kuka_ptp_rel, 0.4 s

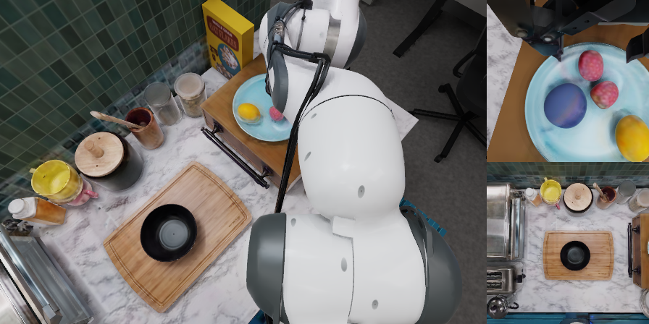R joints -38 26 -16 -87 8 112 -69, 431 -528 236, 0 0 -100, -26 97 0, 83. Camera 226 -72 943, 25 -25 -93, -72 -69 0

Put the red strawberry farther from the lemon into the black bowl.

PTP_REL {A1 -0.03, A2 0.96, A3 0.80, A4 -5.71, A5 0.36, A6 6.57, A7 -0.18}
GRIP(71.8)
